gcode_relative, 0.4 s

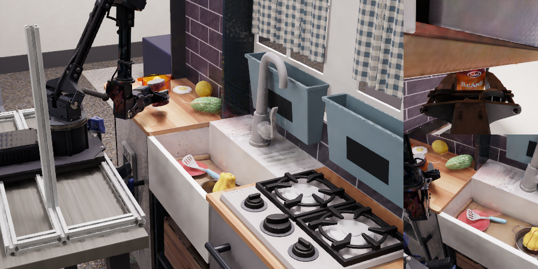R 266 172 190, 75 66 -7, -65 73 -20, 45. Camera -195 -1134 697, 37 83 -41, 91 -41 0

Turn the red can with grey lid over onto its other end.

G91 G1 X0.5 Y-0.6 Z0.2 A-0.1 B0.2 C0.0 S0.0
